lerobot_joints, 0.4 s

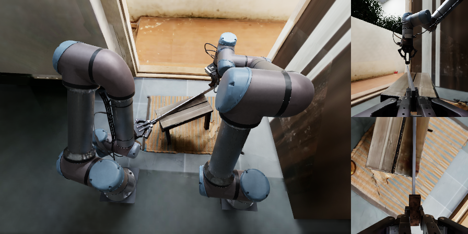R joints 87 -68 104 -125 -89 50, 582 -176 264, 0 1 -100, 79 61 0, 18. L joints 75 -50 159 -110 -230 0, 327 154 219, 58 -82 0, -82 -58 0, 7. Camera -133 19 1153, 47 2 -88, 6 -100 1
{"right_j1.pos": 86.6, "right_j2.pos": -68.2, "right_j3.pos": 103.7, "right_j4.pos": -125.0, "right_j5.pos": -89.2, "right_j6.pos": 49.6, "right_grip.pos": 20, "left_j1.pos": 74.7, "left_j2.pos": -50.1, "left_j3.pos": 159.5, "left_j4.pos": -110.0, "left_j5.pos": -230.2, "left_j6.pos": 0.0, "left_grip.pos": 9}

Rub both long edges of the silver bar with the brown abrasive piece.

{"right_j1.pos": 88.3, "right_j2.pos": -68.8, "right_j3.pos": 105.6, "right_j4.pos": -123.2, "right_j5.pos": -85.2, "right_j6.pos": 51.2, "right_grip.pos": 0, "left_j1.pos": 74.6, "left_j2.pos": -50.1, "left_j3.pos": 159.5, "left_j4.pos": -110.0, "left_j5.pos": -230.2, "left_j6.pos": 0.0, "left_grip.pos": 0}
